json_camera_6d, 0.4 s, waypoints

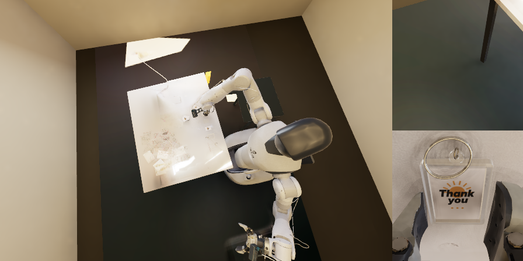R 78 -159 1366, 0 23 97, -25 -94 22, 44. L 230 611 869, -94 -12 31, 19 -96 22, 126. Camera 1307, 0 -23 -97
{"right": {"position": [0.078, -0.159, 1.366], "rotation": [-0.969, 0.241, -0.059, -0.248, -0.944, 0.219], "gripper": 0.044}, "left": {"position": [0.230, 0.611, 0.869], "rotation": [-0.267, -0.263, -0.927, 0.193, -0.957, 0.215], "gripper": 0.126}}

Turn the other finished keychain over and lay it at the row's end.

{"right": {"position": [0.076, -0.160, 1.365], "rotation": [-0.969, 0.241, -0.060, -0.248, -0.944, 0.218], "gripper": 0.053}, "left": {"position": [0.230, 0.611, 0.869], "rotation": [-0.267, -0.263, -0.927, 0.193, -0.957, 0.215], "gripper": 0.126}}
